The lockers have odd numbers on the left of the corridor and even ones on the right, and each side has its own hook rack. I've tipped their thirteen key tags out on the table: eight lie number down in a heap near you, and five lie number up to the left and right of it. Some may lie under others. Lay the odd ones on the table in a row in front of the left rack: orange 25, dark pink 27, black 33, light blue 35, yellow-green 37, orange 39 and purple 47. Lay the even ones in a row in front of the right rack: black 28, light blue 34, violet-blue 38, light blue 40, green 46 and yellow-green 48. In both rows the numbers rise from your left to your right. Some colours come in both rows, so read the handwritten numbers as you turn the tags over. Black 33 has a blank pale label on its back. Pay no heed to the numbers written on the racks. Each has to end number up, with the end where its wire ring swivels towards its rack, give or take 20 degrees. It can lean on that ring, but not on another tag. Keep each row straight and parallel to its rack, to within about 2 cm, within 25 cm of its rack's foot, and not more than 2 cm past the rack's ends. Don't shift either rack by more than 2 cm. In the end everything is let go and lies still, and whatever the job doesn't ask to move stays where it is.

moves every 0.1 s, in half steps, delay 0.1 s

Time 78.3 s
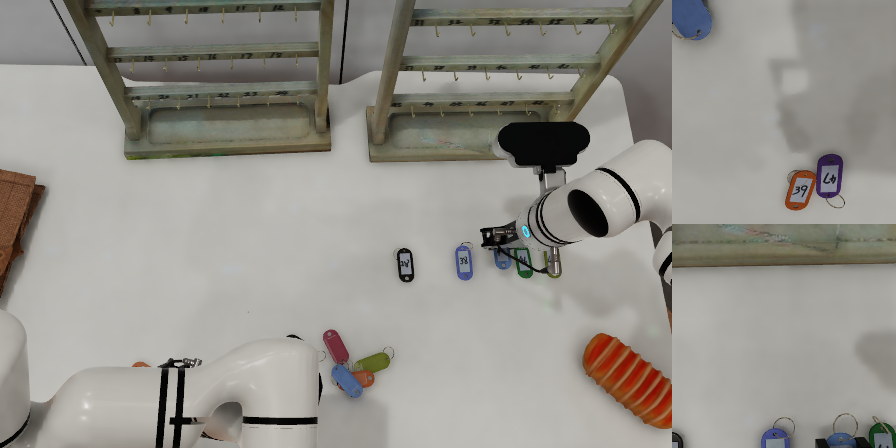C569 R560706319499598520600500505021e586606259 L448698266449585513474500403032e439615256

hold
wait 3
R502506500 L490510503497500490495
R502512500 L479522508494500477495
R500516500 L469526509493498473491
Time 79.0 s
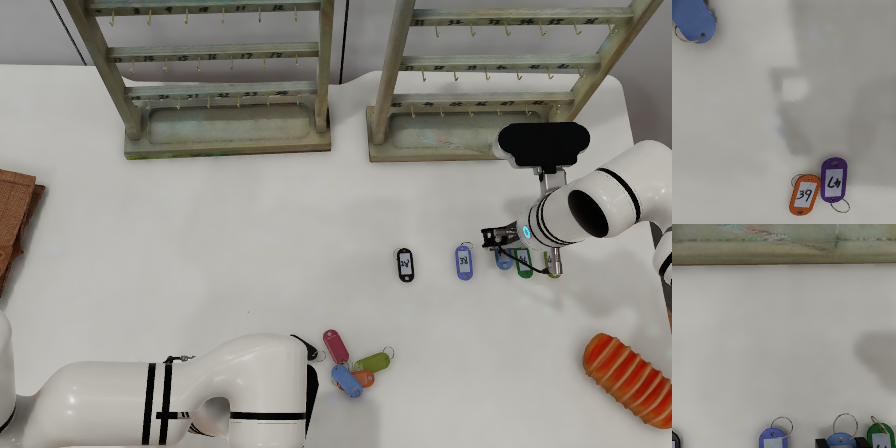C569 R561706318499598520600500505021e586606258 L447699267454588513474500404029e434613257

R496518500 L473526505491498469491
R496518500 L473524505491498469491
R496516498 L473524505491498469491
R498514500 L475526505493498469492
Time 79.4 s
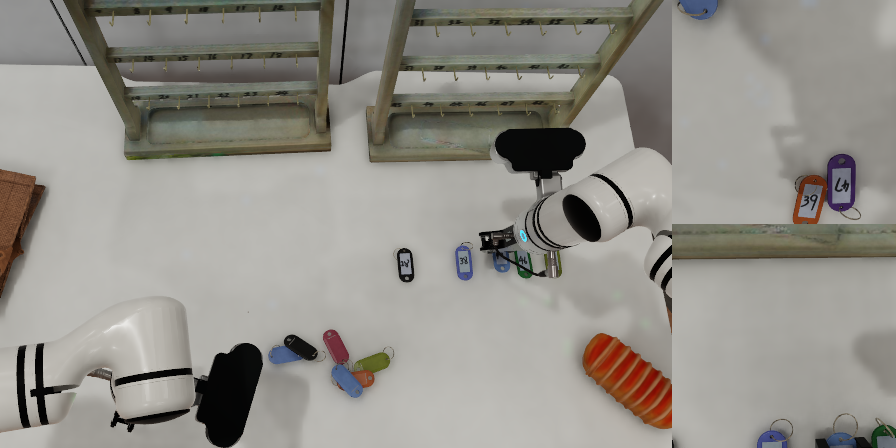C569 R561709318499598520600500505021e585608258 L441704269473596507473499404017e414610253

R498514500 L473528505493496469493
R498514500 L478530502491496469495
R498514500 L481532504491496471495
R498512500 L490532503496496483495
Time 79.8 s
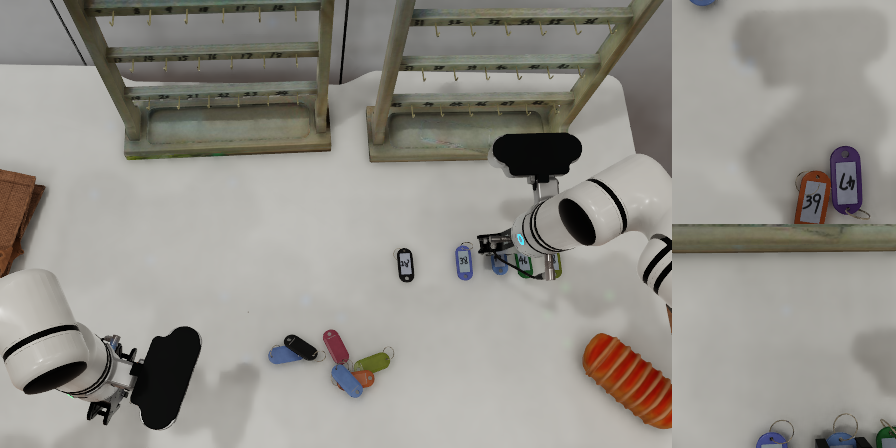C569 R561712318499598520600500505021e584609258 L437710270495600501472500404005e400607246

R496510500 L494528501498496496500
R496508500 L504522496
R498506500 L502518496
R498506500 L500512498
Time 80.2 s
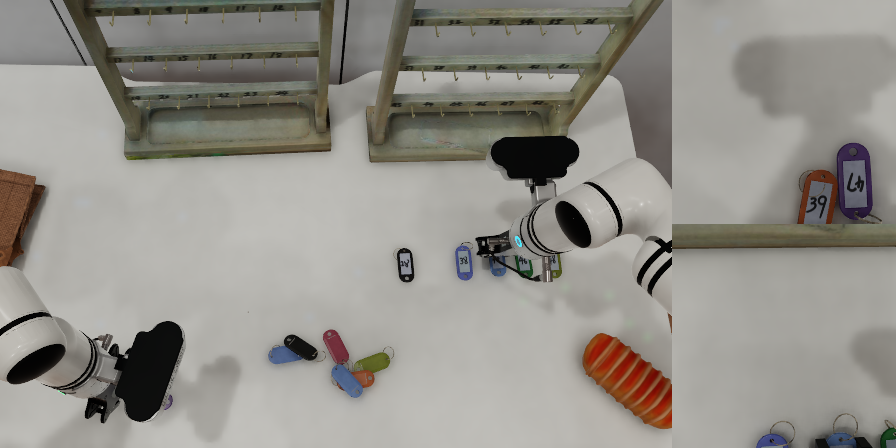C569 R561714318499598520600500505021e583610258 L436715271500600500474500404000e399609243

R498506500 L498510498500500500506
R498506500 L504506498
R498504500 L511504495
R498504500 L513502495
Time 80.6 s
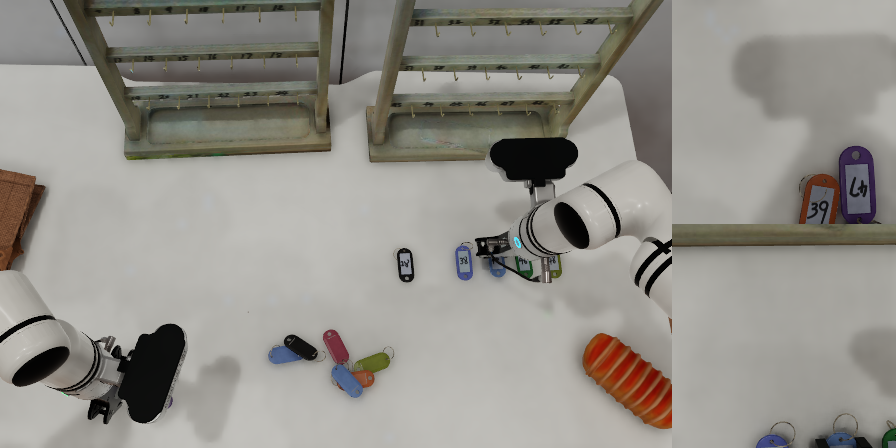C569 R561714318499598520600500505021e582610258 L437717271500600500474500403000e400610243

R498504500 L513500495
R498504500 L513498495
L513498495
R498502500500502500514 L506494499
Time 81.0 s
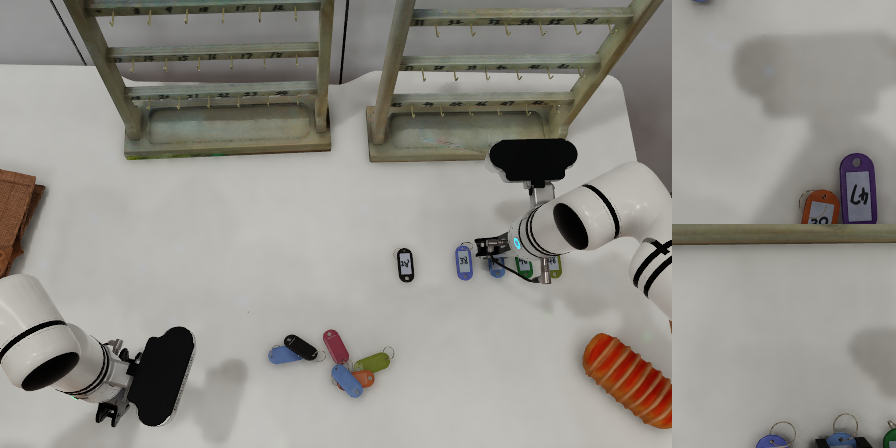C569 R561715318499598520600500505021e582611258 L439717270500600500474500403000e400610243

R498502502500502500510 L502490500
R498502502500500500507 L500480500
L500472500
R498494500 L502462500500500500536
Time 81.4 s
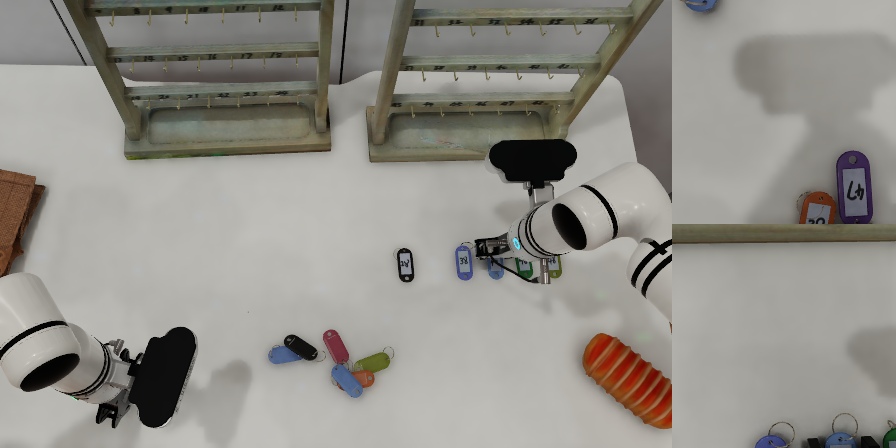C569 R561715318499598520600500505030e582611258 L439714269500600500474499404000e400609244

R498488500 L504456500500500500536
R502470500 L508454501500500498526
R506456501 L508456499500500500508
R506456505 L506470499
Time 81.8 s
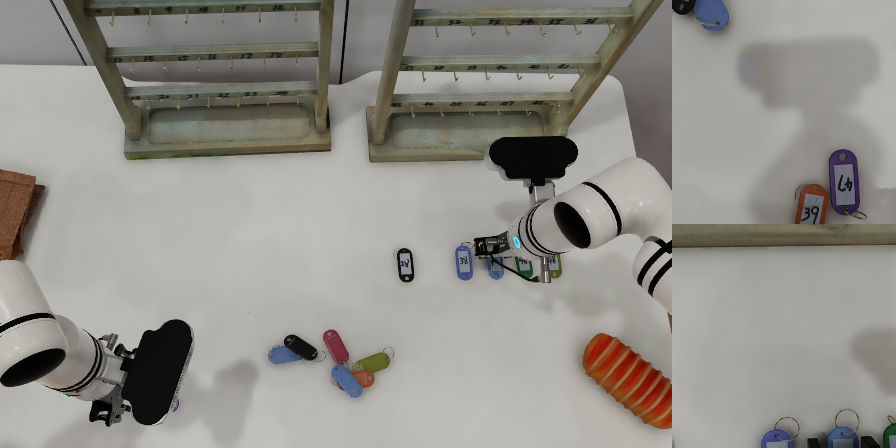C569 R560712318499598520600500505030e583609258 L440706269500600499474499403036e398605245

R504466504 L506484501
R502476502 L502492500
R502480502 L500492500
R502482502 L500494500
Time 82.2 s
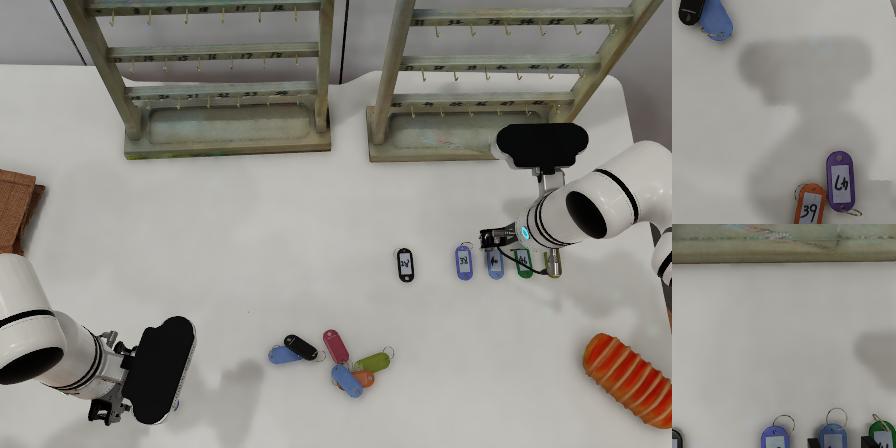C569 R560706318499598520600500505030e586605259 L441703269500600500474499403036e397604246

R502482502 L502494500
R502482502 L502494500
R502482502 L502494500
R502488502 L500496500
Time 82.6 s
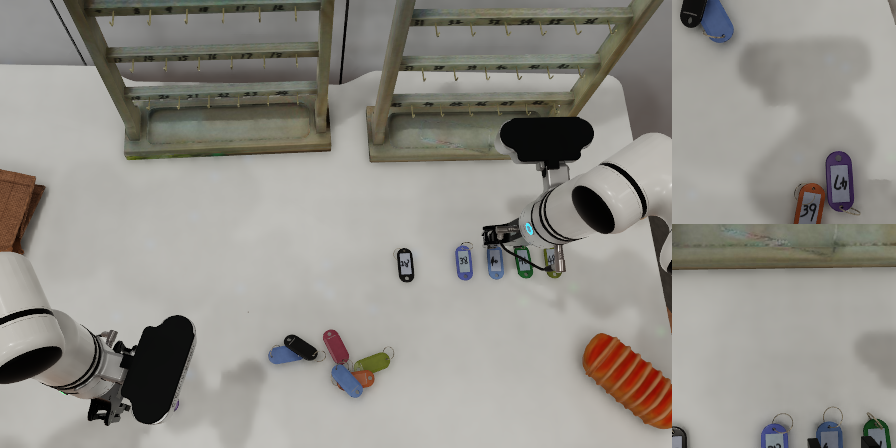C569 R560702318499598520600500505030e587604259 L441702269500600500474499403036e397603246

R502494502
hold
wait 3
L490480521500512500500
L481460542500524500500
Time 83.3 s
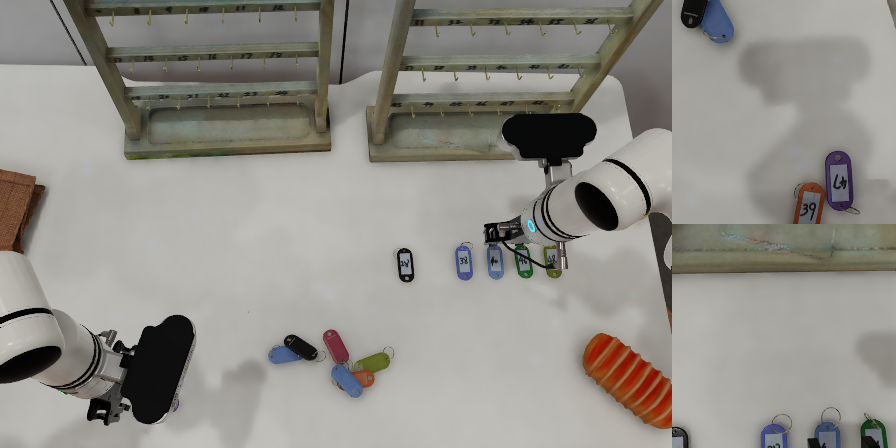C569 R561701318499598520600500505030e588603259 L441701270500600499472499404036e397603246

L480478542502520500500
L490504523502512500500
L495514512500508500500
L497512510500508500500
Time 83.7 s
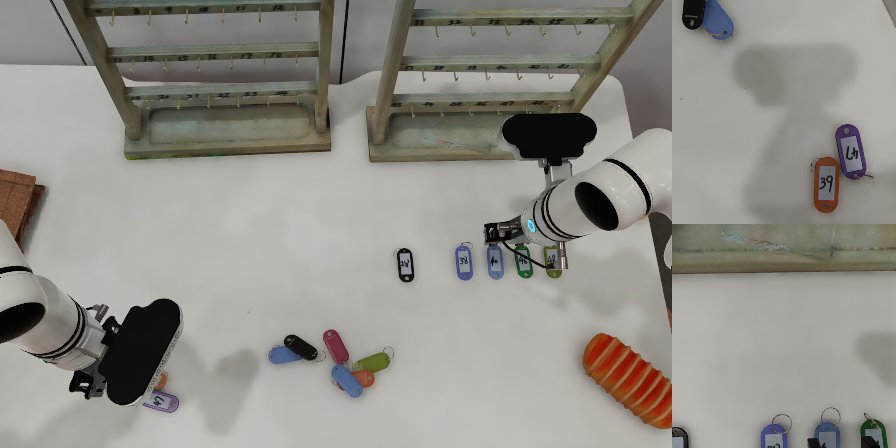C569 R561701318499598520600500505030e588603259 L438698276500600500460500408036e397599249

L497512510500508500500
L497512510500508498500
L497512510500506498500
L497510508500504500500
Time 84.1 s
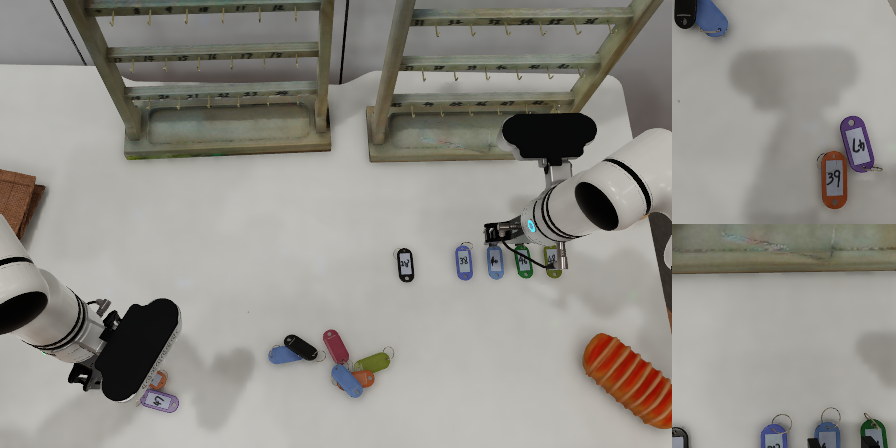C569 R561701318499598520600500505030e588603259 L437700278500600500454500411036e398599249

L498506502
hold
hold
hold
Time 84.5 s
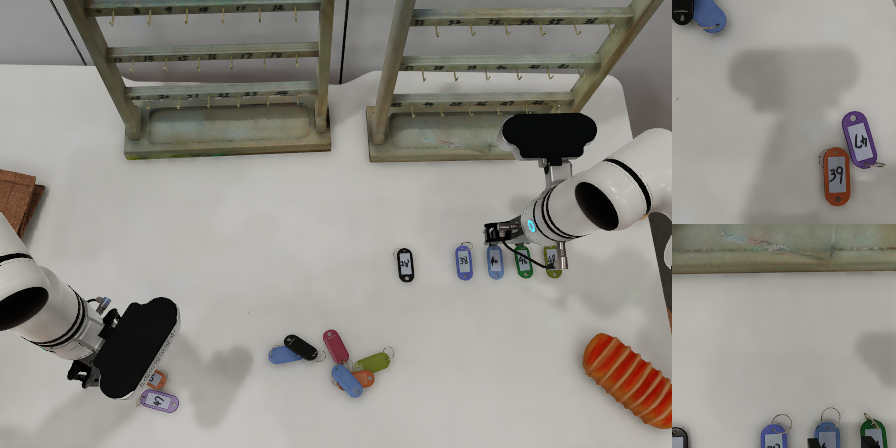C569 R561701318499598520600500505030e588603259 L436701279500600500453500411036e398600249

L515520492
L526536485
L528548483
L519552488
L511542491
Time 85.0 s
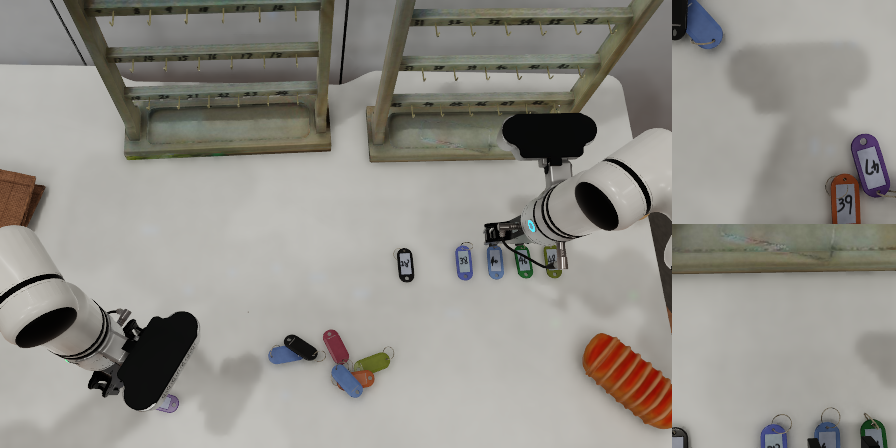C569 R561701318499598520600500505030e588603259 L441708277500600500453500412036e401604249

L503532494
L496524500
L498520498
L498512500
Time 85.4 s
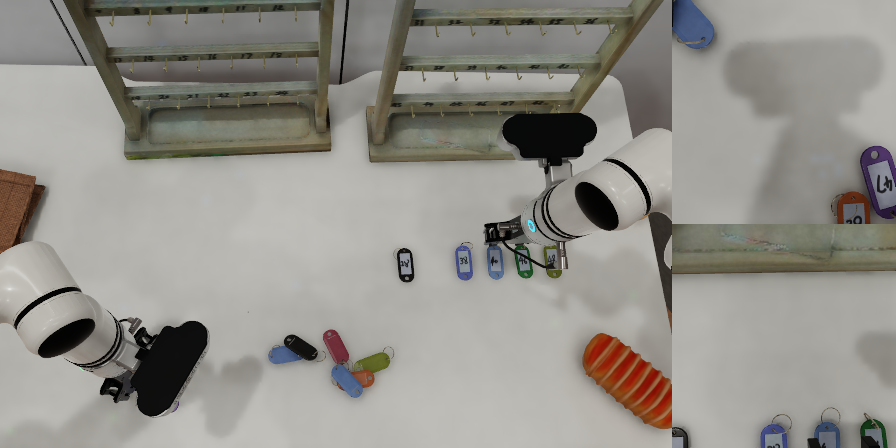C569 R561701318499598520600500505030e588603259 L442714276500600500453500412036e404608249

L498508498
L498506498
L500506498
L500504500500500500495
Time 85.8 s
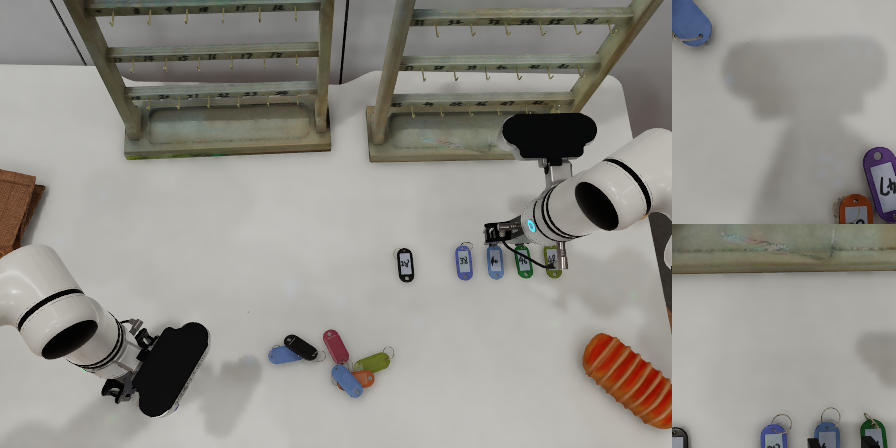C569 R561701318499598520600500505030e588603259 L442715276500600500453500412036e404609248

L498504500500500500495
L498504498500500500491
L500504498500500500491
L500504498500500500491
